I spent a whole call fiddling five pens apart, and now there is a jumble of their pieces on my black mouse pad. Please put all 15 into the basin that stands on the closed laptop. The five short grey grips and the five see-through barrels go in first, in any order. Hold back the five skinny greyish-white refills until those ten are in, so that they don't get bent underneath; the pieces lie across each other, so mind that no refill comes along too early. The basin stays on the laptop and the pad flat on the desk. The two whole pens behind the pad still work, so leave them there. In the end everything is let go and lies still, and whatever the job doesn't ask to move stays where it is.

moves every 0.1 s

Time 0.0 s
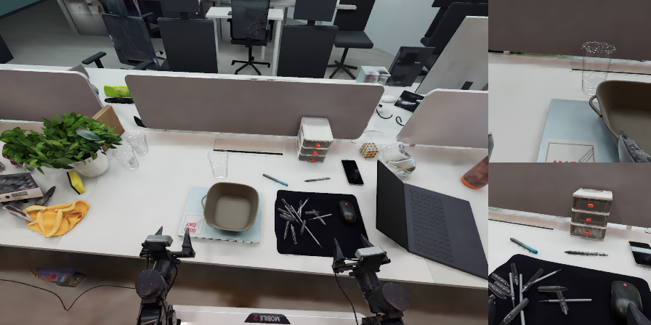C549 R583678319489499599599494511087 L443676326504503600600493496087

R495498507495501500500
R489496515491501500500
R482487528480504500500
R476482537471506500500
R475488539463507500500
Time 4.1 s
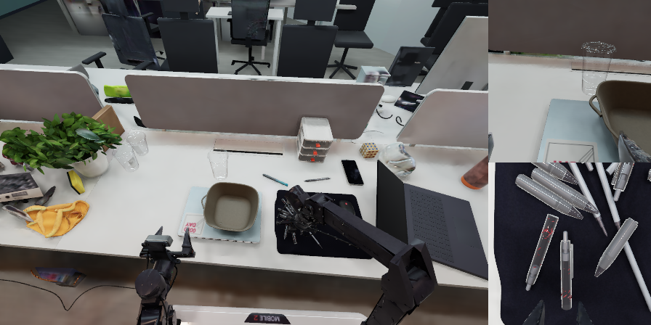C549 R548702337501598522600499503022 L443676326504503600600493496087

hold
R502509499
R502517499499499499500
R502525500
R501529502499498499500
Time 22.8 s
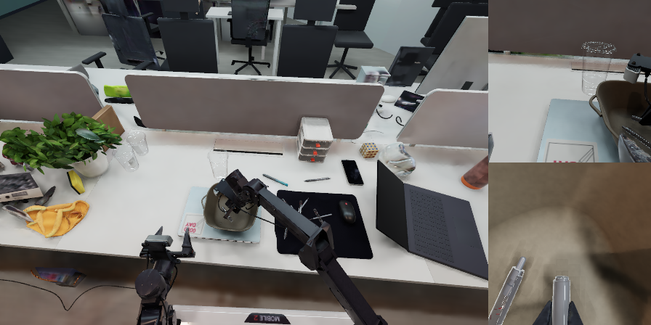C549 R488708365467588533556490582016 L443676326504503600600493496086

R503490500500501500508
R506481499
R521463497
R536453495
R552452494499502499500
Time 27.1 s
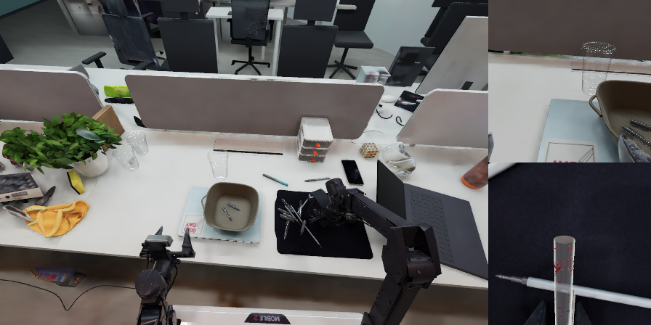C549 R579716351492598521592499540021 L443676326504503600600493496086

R502502502
R502501501
hold
hold
hold
hold
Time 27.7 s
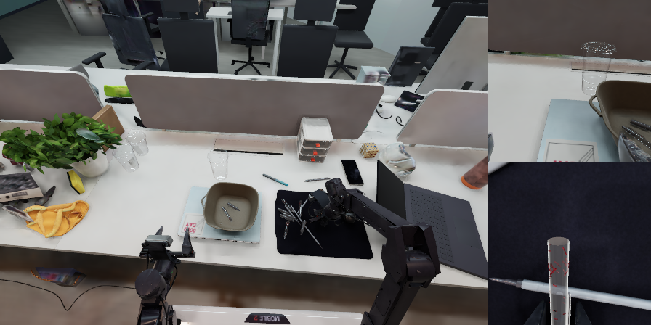C549 R580716352493598521592498539021 L443676326504503600600493496086

R500500500500500500480
R500501500500500500480
R500501500500500500492
R500500500500500500492
R500492500500500500492
R500485500
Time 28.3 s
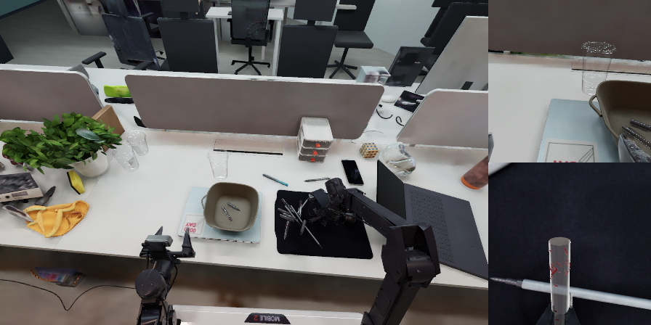C549 R580716352493598521592498539009 L443676326504503600600493496086

R496465499
R492449498
R490454497
R491468495
R495486494
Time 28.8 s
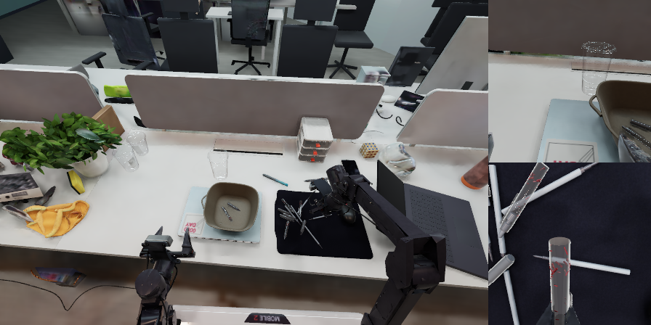C549 R577699353493597522592498539009 L443676326504503600600493496086

R498494496
R500497498
R500497499
R500497499
R500498499
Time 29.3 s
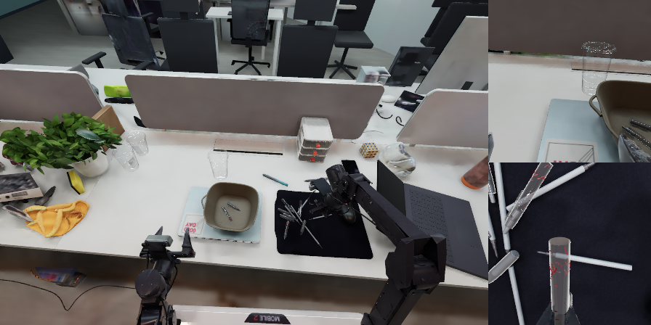C549 R576698352493598521592498539009 L443676326504503600600493496086

hold
hold
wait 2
R492494500
R483489500500499501492
R462480500501496502492
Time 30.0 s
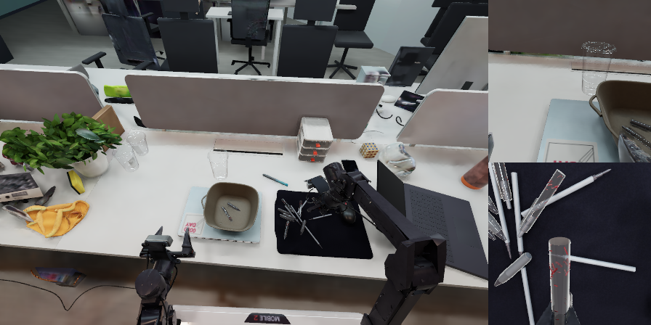C549 R573695352493597522592498539009 L443676326504503600600493496086

R447475499501494502492
R434475498501491502492
R432479497501490502492
R430486497502490502492
R429490498502489502492
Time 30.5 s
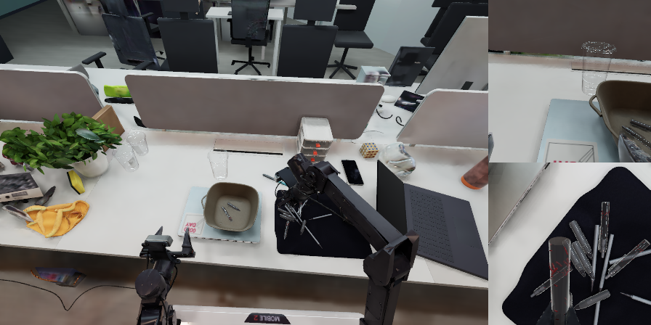C549 R539682353485596525583499555009 L443676326504503600600493496086

R427498499502489502492
R427504499502489502492
R429516499502490501492
R432525500502491501492
R442539501501494500492
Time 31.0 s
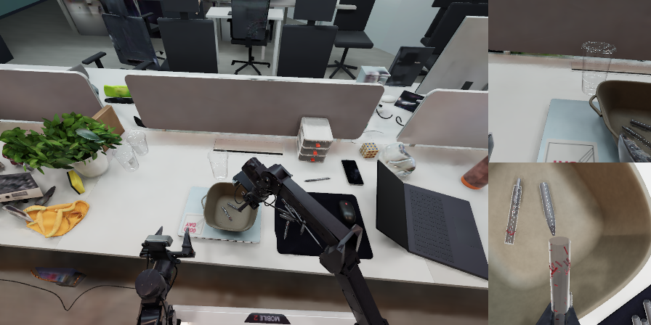C549 R503687354477594526572499570009 L443676326504503600600493496086

R451547501501496500492
R467545503
R477540505
R487527506
R492520505
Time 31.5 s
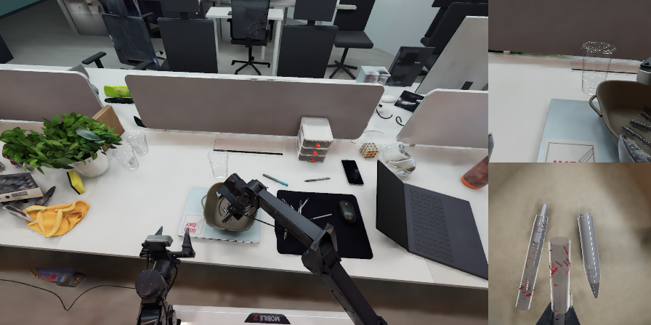C549 R492706354477594525570498571009 L443676326504503600600493496086

R496510503
R497505502
R498503501
R498502501
R499501501
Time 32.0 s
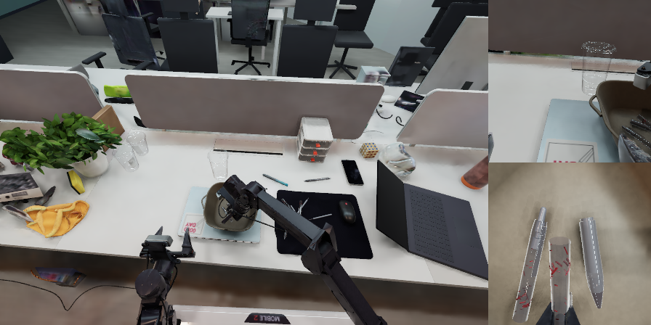C549 R491707355476594526570498571009 L443676326504503600600493496086

hold
hold
hold
R500501500500500500517
R500500500500500500517
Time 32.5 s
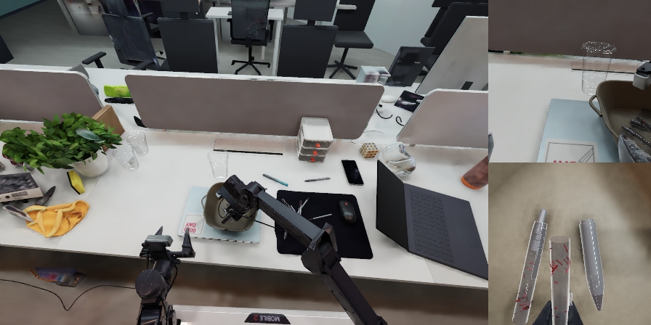C549 R491707355476593526570498571018 L443676326504503600600493496086

R501491500500500500512
R503481499
R517463496498506500500
R530451492497512499500
R550452489496525499500
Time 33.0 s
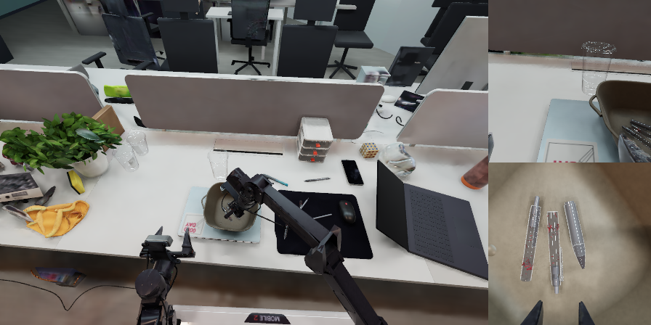C549 R497694353479594526577499564024 L443676326504503600600493496086

R563460487495536499500
R568484487494543499500
R568501487494545499500
R564518488494545500500
R560528490496545501500
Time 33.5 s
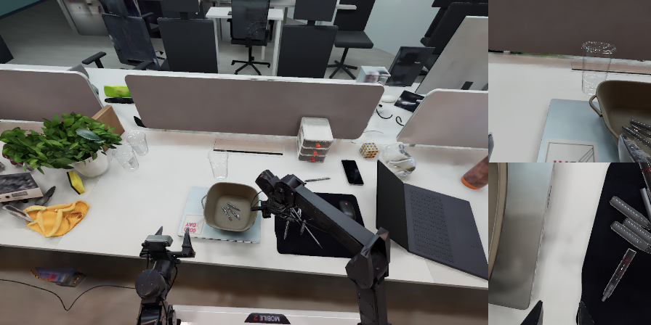C549 R528692345500597523600499503024 L443676326504503600600493496086

R549540493497538500500
R539547496498531500500
R522542499500517501500
R511532502502507501500
R503521504503502501500
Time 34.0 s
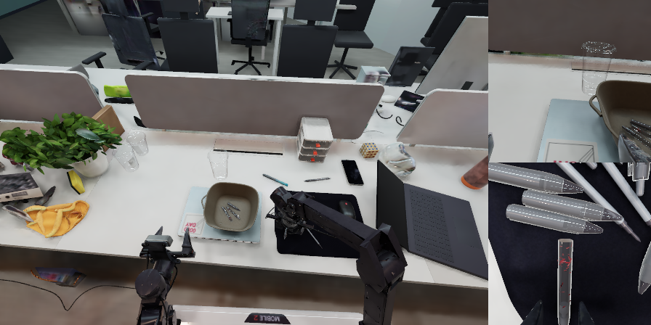C549 R541712341508598519595498470024 L443676326504503600600493496086

R502517503
R502513502
R502510501
R502505501
R503502501
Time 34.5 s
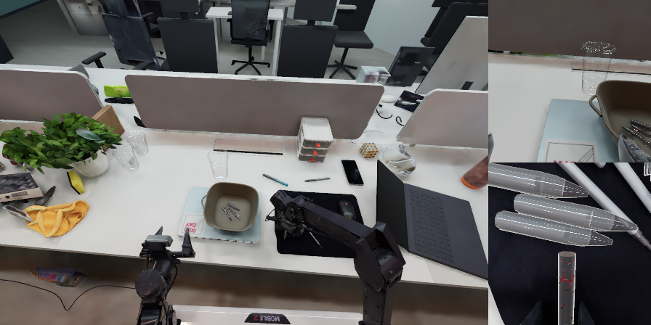C549 R541716342507598520595500469024 L443676326504503600600493496086

R503502500
R503502500
R503502500
R503501499
R503501499
R502501499
hold
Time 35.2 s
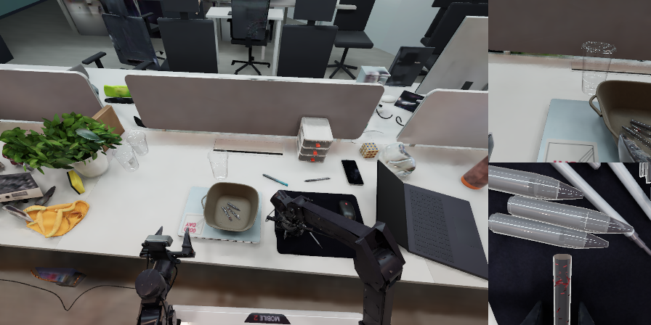C549 R542716342508598520595499469024 L443676326504503600600493496086

hold
hold
R500500500500500500476
R500500500500500500476
R500500500500500500489
R500500500500500500492
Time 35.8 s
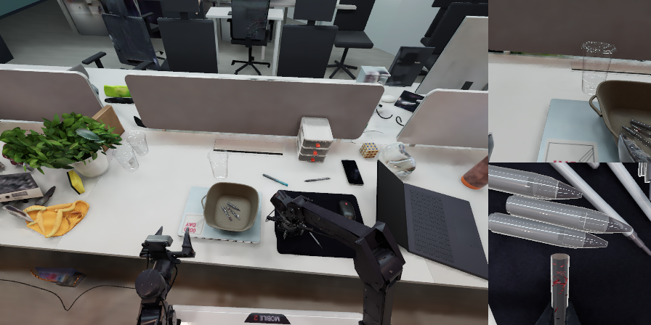C549 R542716342508598520595499469010 L443676326504503600600493496086

R500492500500500500492
R500485500500500500492
R500465500
R500449500
R500453499
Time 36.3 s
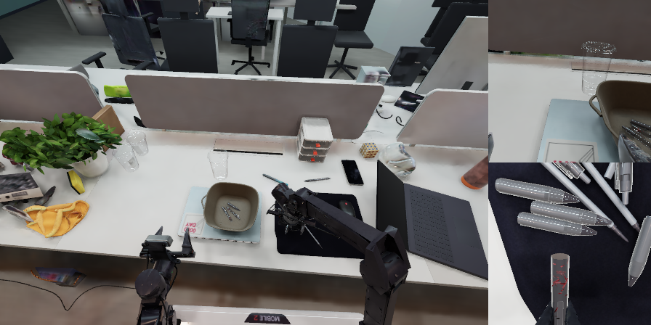C549 R542703343508598521595499469010 L443676326504503600600493496086

R501467497
R501484496
R500492498
R499497499
R498497500
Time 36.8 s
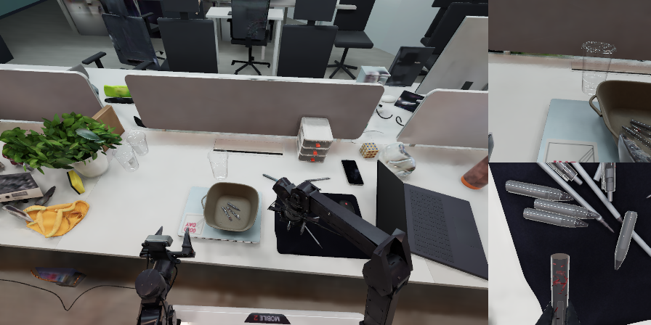C549 R543698342509598519595498469010 L443676326504503600600493496086

R498497500
R498497500
R499498501
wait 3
R492493502500496501492
R484486503501493501492
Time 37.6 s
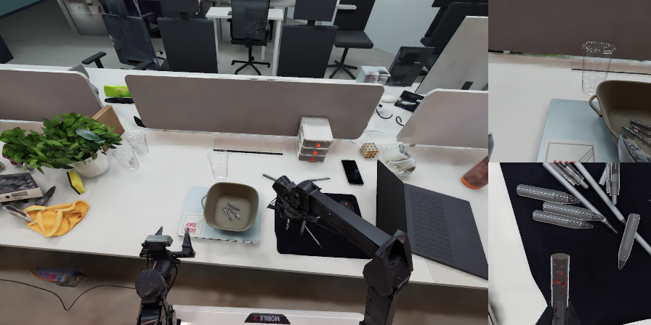C549 R542696343508597521595499469010 L443676326504503600600493496086

R463478504502480500492
R449474504502469499492
R439477505504459499492
R439484506504455499492
R436499507504453498492
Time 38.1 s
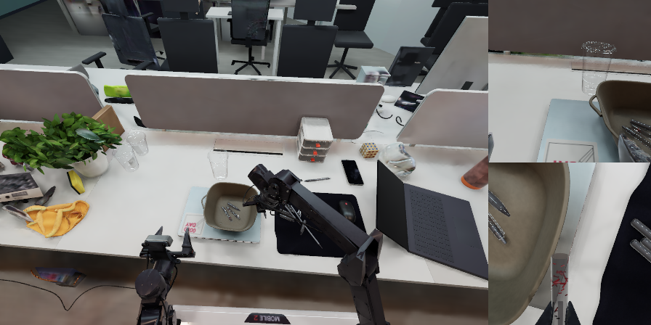C549 R514683349491595530597502523009 L443676326504503600600493496086

R434510507505452498492
R441530506504457498492
R449545505503463498492
R466548505502478499492
R478544503501489501492
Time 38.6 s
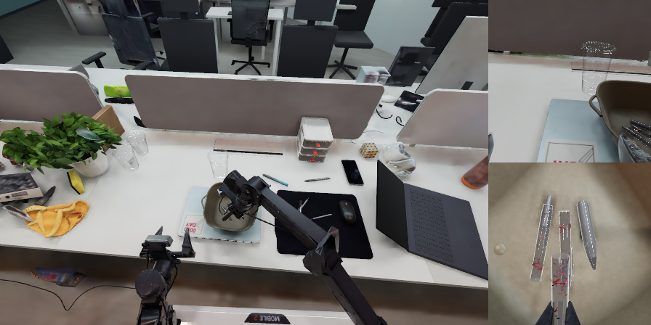C549 R493700352479594525572498569009 L443676326504503600600493496086

R486529503501496502492
R490518503501498502492
R494509501
R497507499
R498505499
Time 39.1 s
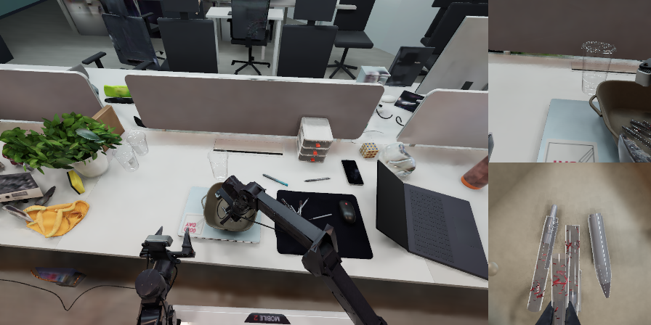C549 R490705353477594527571498570009 L443676326504503600600493496086

R498504499
R498504499
R498504499
R498502499
hold
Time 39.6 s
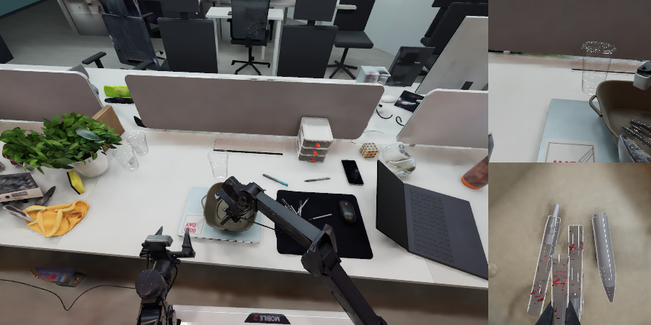C549 R490706353477594526571498571009 L443676326504503600600493496086

hold
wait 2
R500499500500500500515
R500499500500500500515
R503491500500500500511
R505482501
